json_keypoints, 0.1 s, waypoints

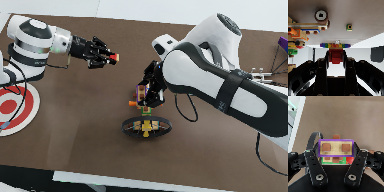R 351 58 228, -10 55 -83, 99 14 -2, 64. L 529 186 175, 10 -87 -49, 99 11 1, 31. Camera -7 8 859, 49 6 -87, 10 -99 -1
{"right": {"points": [363.3, -9.0, 327.4, 309.5, 51.4, 229.3, 392.8, 63.6, 227.3]}, "left": {"points": [516.2, 289.7, 234.1, 553.8, 188.7, 175.5, 503.3, 182.9, 175.1]}}

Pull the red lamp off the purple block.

{"right": {"points": [355.3, -19.7, 314.4, 324.4, 39.4, 212.2, 368.5, 45.3, 212.0]}, "left": {"points": [516.5, 289.4, 234.7, 538.7, 186.8, 175.7, 518.3, 184.5, 175.5]}}
